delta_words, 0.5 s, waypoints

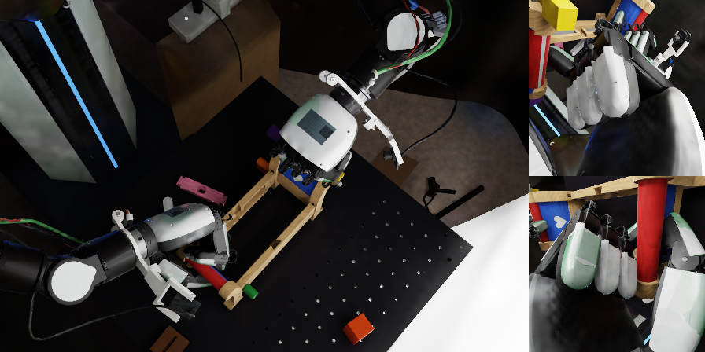R -78 849 215, 22 97 -9, -67 9 -74, 7, tips 38 87 67, 39 56 71, 24 75 5, 40 72 -8, 55 70 -19. L 67 794 384, -28 94 21, -69 -4 -73, 16, tips 18 -93 80, 18 -49 81, 14 -73 18, 31 -73 7, 48 -74 -3. Camera 913, 0 91 41, 100 0 0

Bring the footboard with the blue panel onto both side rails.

R left 2 down 7 near 1 tipaway 1 tipright 1 close 7t500501500i500499500m500500500 L left 1 down 2 near 1 tipaway 1 tipright 1 close 16t500500500i500500500m500500500r500500500
